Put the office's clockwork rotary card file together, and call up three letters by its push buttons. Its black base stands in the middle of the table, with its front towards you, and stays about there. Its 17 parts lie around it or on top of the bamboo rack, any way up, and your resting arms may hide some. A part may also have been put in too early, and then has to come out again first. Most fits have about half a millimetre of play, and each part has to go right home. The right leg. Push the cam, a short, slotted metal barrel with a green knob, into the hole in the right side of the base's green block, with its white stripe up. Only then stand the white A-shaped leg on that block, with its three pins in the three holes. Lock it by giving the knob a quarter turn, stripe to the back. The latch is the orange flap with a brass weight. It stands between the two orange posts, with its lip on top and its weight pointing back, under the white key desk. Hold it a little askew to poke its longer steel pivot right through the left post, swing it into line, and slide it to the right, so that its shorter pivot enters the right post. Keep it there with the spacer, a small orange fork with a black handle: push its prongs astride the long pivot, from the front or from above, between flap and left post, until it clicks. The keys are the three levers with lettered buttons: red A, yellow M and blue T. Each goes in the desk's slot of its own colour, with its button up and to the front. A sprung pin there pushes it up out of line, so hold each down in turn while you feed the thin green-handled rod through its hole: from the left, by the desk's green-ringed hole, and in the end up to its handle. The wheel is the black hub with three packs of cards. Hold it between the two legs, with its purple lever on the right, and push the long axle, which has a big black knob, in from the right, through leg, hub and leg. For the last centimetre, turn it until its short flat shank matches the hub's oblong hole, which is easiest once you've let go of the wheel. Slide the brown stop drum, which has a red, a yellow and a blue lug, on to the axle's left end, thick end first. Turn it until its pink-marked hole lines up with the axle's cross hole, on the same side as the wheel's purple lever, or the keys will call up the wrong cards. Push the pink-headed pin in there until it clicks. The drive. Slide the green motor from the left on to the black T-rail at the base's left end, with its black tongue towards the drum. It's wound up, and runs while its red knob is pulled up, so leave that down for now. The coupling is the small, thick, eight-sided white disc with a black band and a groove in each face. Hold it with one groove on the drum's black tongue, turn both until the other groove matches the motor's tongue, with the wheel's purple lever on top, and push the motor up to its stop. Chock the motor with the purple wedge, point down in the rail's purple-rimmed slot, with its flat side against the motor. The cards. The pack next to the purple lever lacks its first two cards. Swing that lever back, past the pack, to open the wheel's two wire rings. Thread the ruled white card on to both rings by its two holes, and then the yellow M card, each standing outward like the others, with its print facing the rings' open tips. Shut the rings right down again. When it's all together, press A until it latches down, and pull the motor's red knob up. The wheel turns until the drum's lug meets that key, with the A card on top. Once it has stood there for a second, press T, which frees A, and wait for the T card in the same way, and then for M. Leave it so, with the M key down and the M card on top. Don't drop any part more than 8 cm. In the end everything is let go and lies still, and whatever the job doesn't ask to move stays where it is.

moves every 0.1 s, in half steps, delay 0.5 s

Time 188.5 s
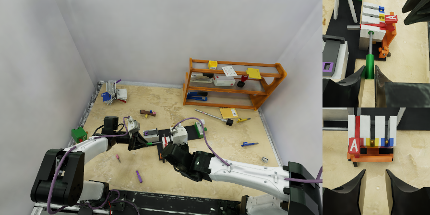C553 R521677322486566574598498520033 L484681334596526511516480403014

R572506498504482506500 L504494496
R552498500504484506500 L504494496
R545494509507482508506 L502494496
R547496514509480507506 L502494496
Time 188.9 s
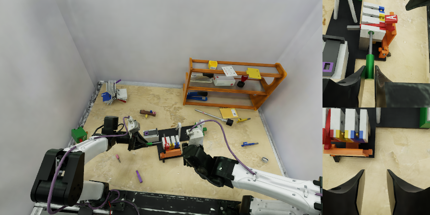C553 R532677322482563575597501523037 L484681334596526511516480403014

R564504517509478509500 L504494496
R570498527511482509500 L504494496
R559490534513480509500 L502494496
R551490540515478507500 L502494496
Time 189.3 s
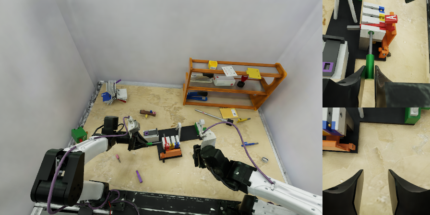C553 R543679322479562575597502526041 L484681334596526511516480403014

R528490530512478505500 L504494496
R527488534514478505500 L504494496
R529484542514478505500 L504494496
R544486553516482505500 L502494496
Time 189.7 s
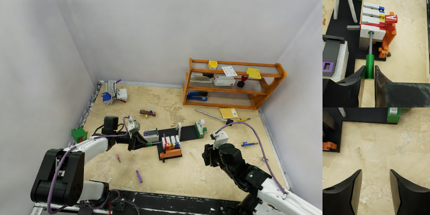C553 R557682325477560576596504526046 L484681334596526511516479403014

R538488545514484503500 L502494496
R530484548516480503500 L502494496
R530482552516480503500 L504494496
R545482565516484503500 L504494496
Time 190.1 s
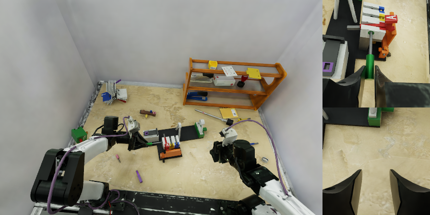C553 R568683330475558578596504528046 L484681334596526511516479403014

R536474557518486503500 L504494496
R535460569522484502500 L502494496
R540450579526484502500 L502494496
R553456588524486502500 L504494496
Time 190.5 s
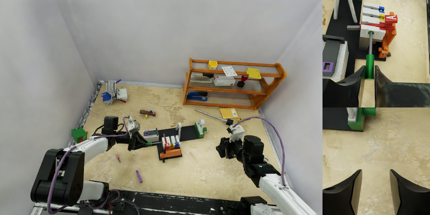C553 R576686335475558577596504527046 L484681334596526511516479403014

R544458571522488500500 L504494496
R539460569522484500500 L504494496
R544460571522484500500 L502494496
R558466582520484500500 L502494496
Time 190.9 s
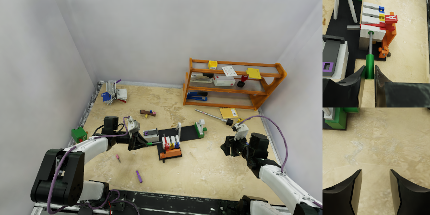C553 R585691341474560576596507528046 L484681334596526511516479403014

R554466570520488500500 L504494496
R549466568520486500500 L504494496
R550468570520486500500 L502494496
R562472579518486501500 L502494496
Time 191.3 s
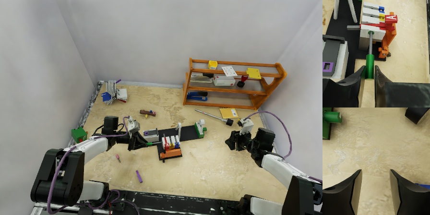C553 R594692349473558577596507528046 L484681334596526511516479403014

R553470568516488501500 L504494496
R549470562516488501500 L502494496
R542470555514488501500 L502494496
R542476555512488503500 L504494496
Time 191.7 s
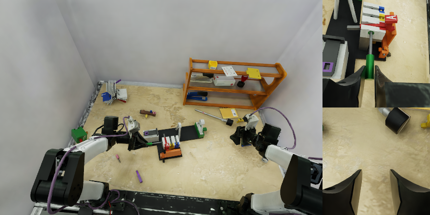C553 R603693356472557577596508529046 L484681334596526511516479403014

R540480547510488503500 L504494496
R531480540510488505500 L504494496
R520476531510488503500 L502494496
R516474527510490503500 L504494496
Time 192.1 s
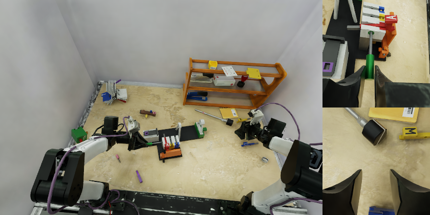C553 R612694365472555579595506529046 L484681334596526511516479403014

R514472525510492503500 L504494496
R516472525510494503500 L502494496
R518474525510494503500 L502494496
R518474525510494503500 L504494496
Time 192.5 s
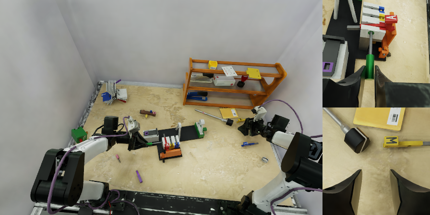C553 R618695370471555579595507530046 L484681334596526511516479403014

R518472525510494503500 L504494496
R514470523510494503500 L502494496
R507470517510492503500 L502494496
R503470514510492503500 L504494496
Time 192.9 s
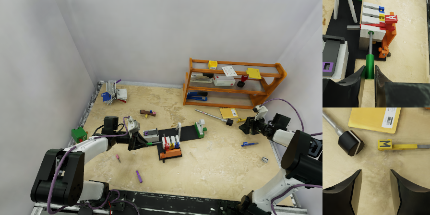C553 R620695372471554579595507530046 L484681334596526511516479403014

R503472514508492503500 L504494496
R503472514508492503500 L504494496
R503472514508492503500 L502494496
R503474512508494501500 L502494496
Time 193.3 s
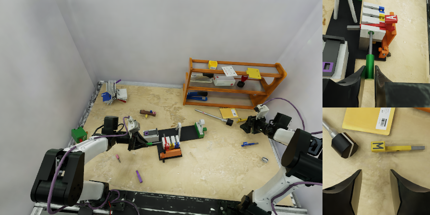C553 R622696374472554579595506529046 L484681334596526511516479403014

R498484504506496502500 L504494496
R496494500 L504494496
R496498500 L504494496
L502494496
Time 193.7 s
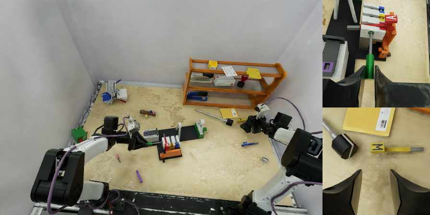C553 R622695374471553580595507530046 L484681334596526511516479403014

L504494496
L504494496
L502494496
R497506514 L502494496
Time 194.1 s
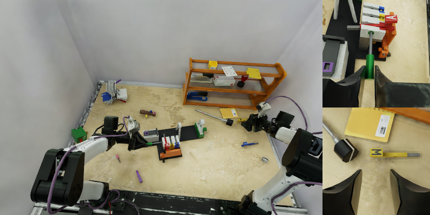C553 R623692376469551580594507533046 L484680334596526511516479403014

R494512529502502498500 L504494496
R491518537 L504494496
R489522541 L502494496
R491516539 L502494496
R497510536 L502494496
R500506532502506498500 L504494496
R502506530502506498500 L504494496
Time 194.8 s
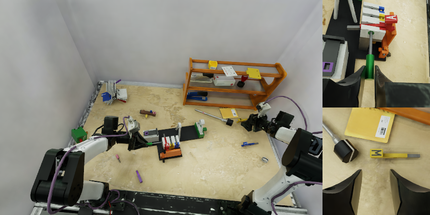C553 R622694377468550580594507533046 L484680334596526510516479404014

R498508528 L502494496
R498510528 L502494496
R498510526 L504494496
R500506522 L504496494
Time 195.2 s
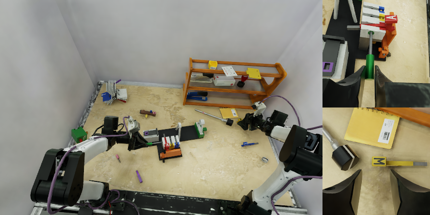C553 R620696381467550580594507534046 L484680334596526510516479404014

R503502518 L504494494
R503500516 L502494496
R505500514 L502494496
R503500514 L504494496
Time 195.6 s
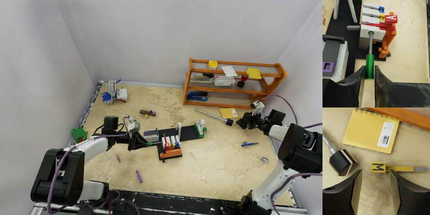C553 R619698383467550580594507535046 L484680334596526510516479404014

R503502512 L504494494
R503502512 L504496496
R503502508 L502496496
R504500504 L502496496
L504494496
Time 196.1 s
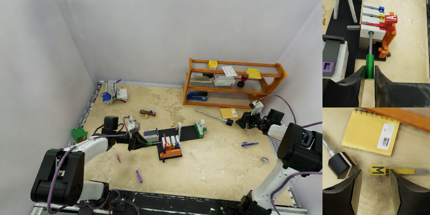C553 R619698384467549581594506534046 L484680334596526510516479404014

L504494496
L502496494
L502494496
R500498500500498502463 L504496494
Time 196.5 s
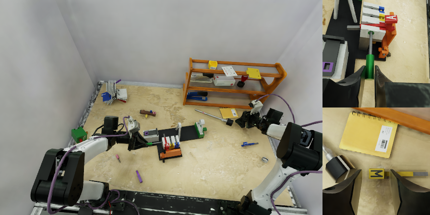C553 R619698385469550581594506532046 L484680334596526510516479404014

R500498500500498500463 L504496494
R498500498500498502473 L502494496
R498502496498498502487 L502496496
R498504494498498502487 L502494496
R498504494498498502487 L504494496
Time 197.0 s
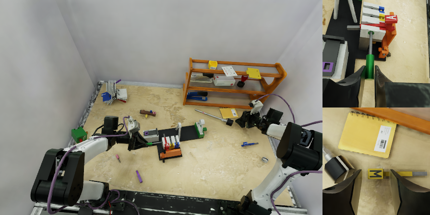C553 R619698385470550581595506532041 L484680334596526510516479404014

R495488492496498502490 L504494494
R493474490494498502490 L502494494
R496452496498498502490 L502496494
R500434498502500500490 L504496494
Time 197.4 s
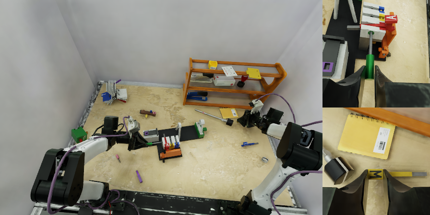C553 R620698386470550581595505532023 L484680334596526510516479404014

R500436498 L504494494
R500440502508500497490 L504494494
R500452504508500497490 L502496496
R500464502506500498490 L502496496
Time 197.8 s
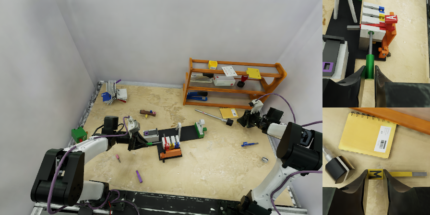C553 R619698385469552580594508532023 L484680334596526510516479404014

R500466502506500498490 L504494496
R500466502506500498490 L504494494
R502466504508500497490 L504494494
R502472504506500498490 L504496496
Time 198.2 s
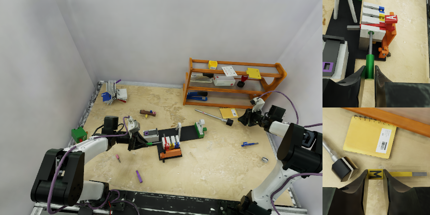C553 R619694385469552580594508532023 L484680334596526510516479404014

R500486502 L504496494
L502494496
R498504500 L502496496
R500506500 L504494496
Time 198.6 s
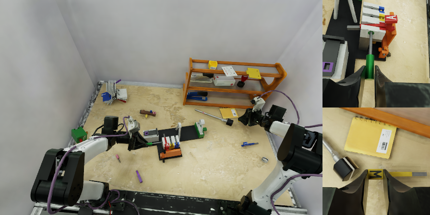C553 R619692385469551580594508532023 L484680334596526510516479404014

R500504500 L504494496
R500504500 L504496494
R500504500 L502494496
R500504500 L502496496
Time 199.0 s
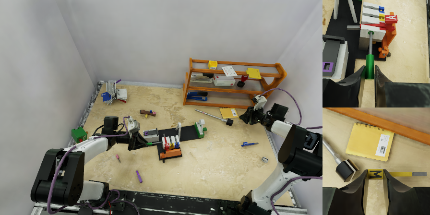C553 R619689385470550581595506532023 L484680334596526510516479404014

R500504500 L502496494
R500504500 L504496494
R500506498 L504496496
R466476475492486503490 L502494496
R432446451484474505490 L504494494
R409408441484466505490 L504494496
R397374442492460503490 L502496496
R391368444496458500490 L502494496
R391386436492456501490 L504496494
R386412428488454501490 L504496494
R380426423486452501490 L502496496
R384448425486454503490 L502494496
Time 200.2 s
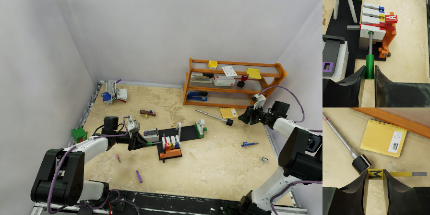C553 R611678380460553575591510541023 L484680334596526510516479404014

R390462428488456503490 L504494496
R401472433490460501490 L504494494
R432486449492472501490 L502494496
R432488451494472500490 L502496494
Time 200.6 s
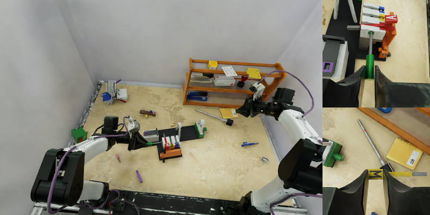C553 R596659375446553565581509559023 L484680334596526510516479404014

R428490449496470502490 L504496494
R414488446496464502490 L504494494
R428488455500470502490 L504494494
R428488455500470502490 L502496494
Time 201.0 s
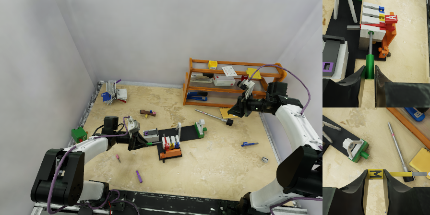C553 R582654368436555553569513571023 L484680334596526510516479404014

R430492453498470502490 L502494496
R416494446496466502490 L502494496
R428496453498470502490 L504494494
R430494453498470502490 L504496494
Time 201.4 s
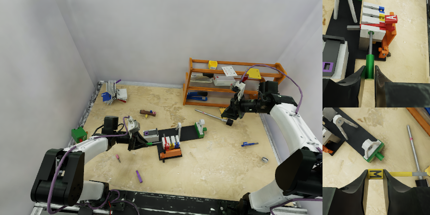C553 R570653361428557540557516580023 L484680334596526510516479403014

R432494453498472502490 L502496496
R420494448496466502490 L504494494
R430494455498472504490 L504494494
R430494455496470504490 L502494496
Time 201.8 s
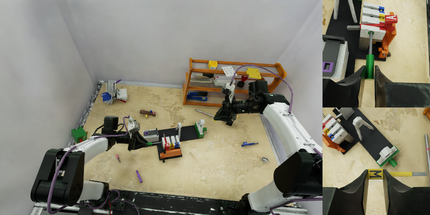C553 R559652356423557529546517587023 L484680334596526510516479403014

R432500455494472504490 L504496494
R422500448492466503490 L502494496
R432504455492470503490 L504494494
R432510455490470503490 L504496494
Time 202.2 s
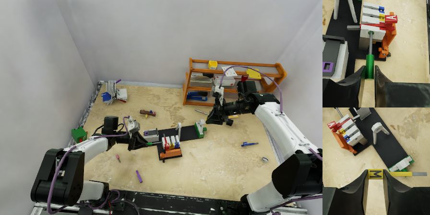C553 R550652351420557520536518592023 L484680334596526510516479403014

R433516457488472501490 L502494496
R422518452488466501490 L502496494
R433516457490472501490 L504494494
R431514463492472503490 L504494494
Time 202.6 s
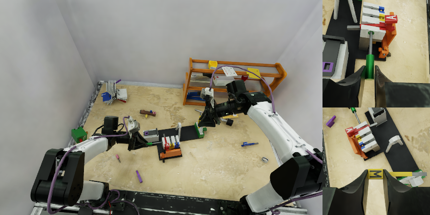C553 R537649344418556507520518596023 L484680334596526510516479403014

R431512469496472504490 L502496494
R415510470498468506490 L502494494
R428512471498472504490 L504496494
R446540472494476502490 L504494494
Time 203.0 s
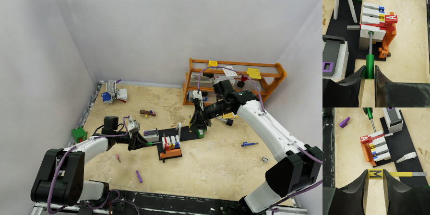C553 R528650340417556496509520597023 L484680334596526511516480403014

R466562477492482501490 L502494496
R474578478492486501490 L502494496
R480584479490488499490 L504496496
R484582477490490499490 L504496494
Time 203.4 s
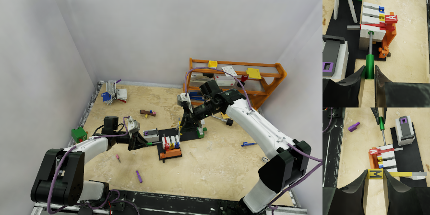C553 R517649336418555485496520598023 L484680334596526511516480403014

R489570485492492499490 L504494494
R495564486494494498490 L502496496
R497552488494494498490 L504494496
R497550486494494498490 L504494496
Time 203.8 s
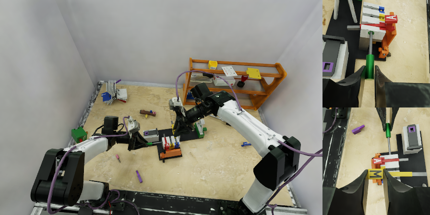C553 R512654333419554479489521597023 L484680334596526511516480403014

R499550486492494499490 L504496494
R499552484492494499490 L502494496
R501552484492494499490 L502494496
R501552482490494499490 L504496494
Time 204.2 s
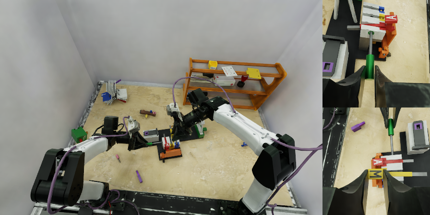C553 R510661332419555477488522597023 L484680334596526511516480403014

R503552482490494497490 L504496494
R503546482490494497490 L502496496
R501540482492494499490 L502496496
R503536482492496499490 L504494496
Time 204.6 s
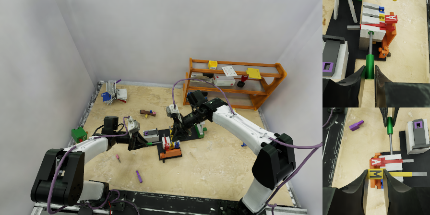C553 R510663333419555478488522597023 L484680334596526511516480403014

R503536482492496499490 L504496494
R503532482492496499490 L502494496
R501528482492496499490 L502496496
R501524484492496499490 L504494496
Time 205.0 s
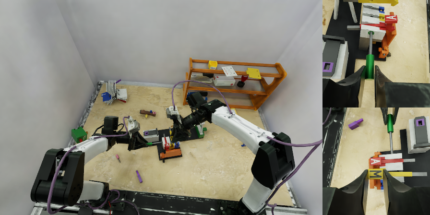C553 R510665332420555477487522597023 L484680334596526511516480403014

R499518490494496498490 L504494496
R500512494 L502494496
R500506496 L502494496
R502500496 L502494496
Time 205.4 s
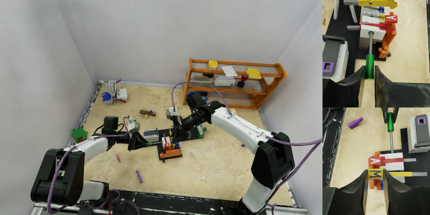C553 R511667332420555476487524596023 L484680334596526511516480403014

R502498496 L504494496
R502498496 L504496494
L502496494
L502494496
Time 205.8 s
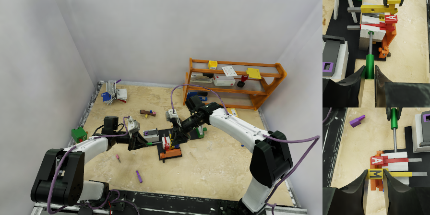C553 R510670331420554474486525596023 L484680334596526511516480403014

L504494496
L504494494
L502496494
L502496496
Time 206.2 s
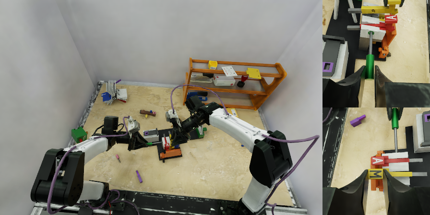C553 R510670330420554473486526595023 L484680334596526511516480403014

R498500504502500502490 L504494494
R498502504 L504494494
R498504504 L502496494
R498506504504500504490 L502496496
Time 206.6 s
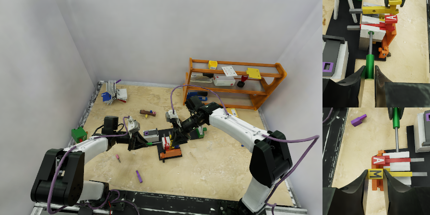C553 R510670330421554473486527595023 L484680334596526511516480403014

R498506504 L502496496
R496508504 L504494494
R496506504 L504494494
R496506502 L502494496
R496504502 L502496496
R496502502 L504496496
R496500504 L504494494
R496500504 L504494494
R496500504 L502496496
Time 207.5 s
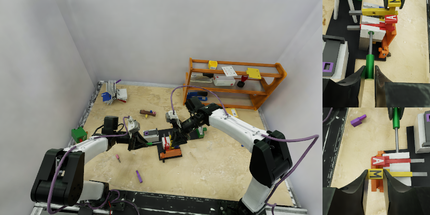C553 R510671330420554473485526595024 L484680334596526511516480403014

R496500504 L502496496
R496500502 L502496496
R496498504 L502496496
R498496502 L502494496
R498496502 L504494494
R498496502 L504494494
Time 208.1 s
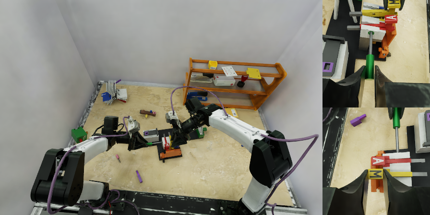C553 R510672330420554473485526595024 L484680334596526511516480403014

R498496502 L504496494
R498496502 L502494496
R498496504503500508490 L504496496
R501494508501498516490 L504494496
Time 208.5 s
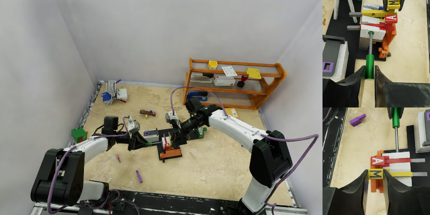C553 R510672330420554473486526595024 L484680334596526511516480403014

R503498508503498518490 L502494496
R505504510503500518490 L502494496
R503508508507498515490 L502496496
R500512506511498511490 L504494494
R498516506513498509490 L504494494
R498518504515498509490 L502494494
R500522502513498507490 L502496496
